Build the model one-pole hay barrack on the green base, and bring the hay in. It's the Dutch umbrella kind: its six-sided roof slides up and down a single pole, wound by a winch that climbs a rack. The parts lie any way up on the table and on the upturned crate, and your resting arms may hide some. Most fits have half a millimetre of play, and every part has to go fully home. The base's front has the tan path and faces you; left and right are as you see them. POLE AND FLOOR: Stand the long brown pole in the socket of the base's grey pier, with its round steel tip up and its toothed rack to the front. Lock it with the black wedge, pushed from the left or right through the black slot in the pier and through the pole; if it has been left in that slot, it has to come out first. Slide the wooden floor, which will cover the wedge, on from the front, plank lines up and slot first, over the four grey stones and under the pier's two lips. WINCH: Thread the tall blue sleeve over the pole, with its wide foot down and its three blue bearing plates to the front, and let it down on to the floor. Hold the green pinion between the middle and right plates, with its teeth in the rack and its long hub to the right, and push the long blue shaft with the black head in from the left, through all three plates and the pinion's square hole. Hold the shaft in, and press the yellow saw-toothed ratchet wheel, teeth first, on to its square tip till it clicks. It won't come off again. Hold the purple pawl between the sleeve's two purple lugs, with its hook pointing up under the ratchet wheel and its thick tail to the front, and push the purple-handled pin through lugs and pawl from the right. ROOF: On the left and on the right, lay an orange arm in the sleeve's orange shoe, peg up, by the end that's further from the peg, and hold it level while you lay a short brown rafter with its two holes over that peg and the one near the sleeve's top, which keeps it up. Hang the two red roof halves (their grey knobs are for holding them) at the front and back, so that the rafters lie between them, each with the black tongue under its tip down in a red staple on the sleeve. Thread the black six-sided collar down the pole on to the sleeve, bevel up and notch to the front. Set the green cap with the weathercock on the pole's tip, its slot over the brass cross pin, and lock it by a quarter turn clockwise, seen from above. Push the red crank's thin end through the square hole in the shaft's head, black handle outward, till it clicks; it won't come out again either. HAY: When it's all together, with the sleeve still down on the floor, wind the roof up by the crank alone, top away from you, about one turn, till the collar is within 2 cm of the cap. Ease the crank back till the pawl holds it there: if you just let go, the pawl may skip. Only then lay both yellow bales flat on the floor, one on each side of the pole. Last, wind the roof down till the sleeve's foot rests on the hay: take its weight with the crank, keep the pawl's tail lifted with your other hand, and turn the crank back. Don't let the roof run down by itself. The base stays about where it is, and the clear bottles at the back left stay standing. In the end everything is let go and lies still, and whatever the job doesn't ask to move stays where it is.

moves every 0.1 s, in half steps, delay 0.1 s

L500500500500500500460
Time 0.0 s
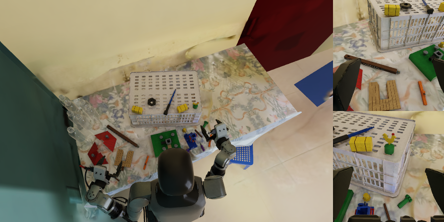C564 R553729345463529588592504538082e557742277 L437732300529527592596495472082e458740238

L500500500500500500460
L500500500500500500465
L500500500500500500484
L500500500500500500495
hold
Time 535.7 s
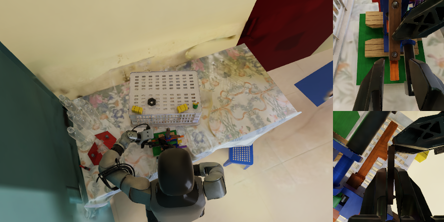C564 R490762334444523579448415488007e555738288 L484766331574567508512499401027e437713288

R504504501 L481514500498494508500
R504506501 L480514502500494508500
R504504501 L483514501500494508500
R503504503 L482514503500494508500
R504504501 L483514501498496508500
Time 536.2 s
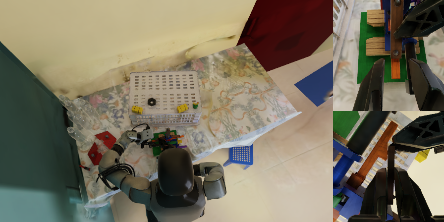C564 R490762334444524579448415488007e555738288 L484766332573568509513499401027e437713288

R504504501 L484514499498496508500
R504504501 L484514499498496508500
R504504501 L484514499498496508500
R504504501 L483514501498496508500
R504504501 L483514501498494508500
R504504501 L483514501498494508500
R502504501 L483514501500496508500
R502502501498502499514 L483514501498496508500
R502502501500500500507 L483514501498496508500
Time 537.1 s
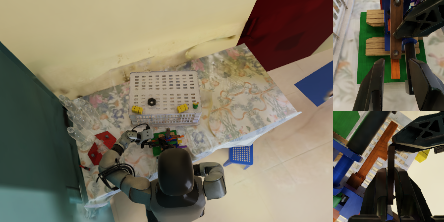C564 R490762334444524579448415489009e555738288 L484766332573567509513499401027e437713288

L483514501498494508500
R496494501 L483514501500494508500
R496494501 L483514501500494508500
R497494501 L481514500498494508500
R498494499 L484514499498496508500
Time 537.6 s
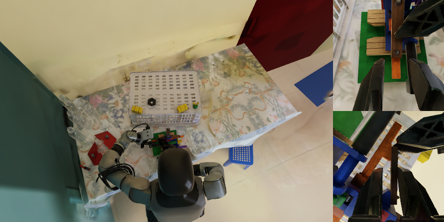C564 R490763334444525579447416490014e556738288 L484766332573568509513499401027e437713288

R498494499 L484514499498496508500
R496494501 L484514499498496508500
R497494501 L484514499498496508500
R497494501 L483514501498496508500
R496494501 L483514501498496508500
R497494501 L483514501498496508500
R497494501 L485514500500496508500
R497494501 L485514500500496508500
R497494501 L485514502500496508500
R496494499 L483514501498496508500
R497494501 L483514501498496508500
R497488491 L479502500498494508500
R497482482 L477490499500496508500
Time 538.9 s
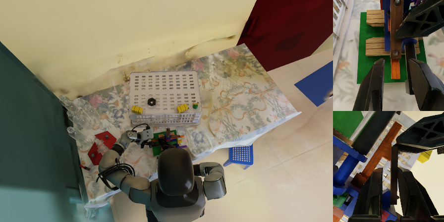C564 R490763334445526579447415490014e556738288 L484766332573568509513499401027e437712287

R496480478 L475486499498496508500
R502478473503500503500 L479484502497492503500
R504474472 L474486502497488501500
R508472469503500503500 L472484504497486501500
R500462473508496507500 L474484504497488501500
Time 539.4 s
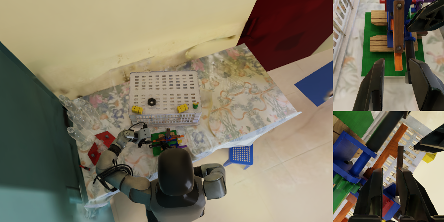C564 R495764329449533580443418497013e558738287 L480760332573567511516499401027e435710286

R502462482507498511500 L471496506496482499500
R510468488503500509500 L469502511497478495500
R514472494503502509500e513488512 L465508512495474494500
R512472495503500509500e510488516 L465510512497474495500
R512476495501500509500 L461512511497474497500
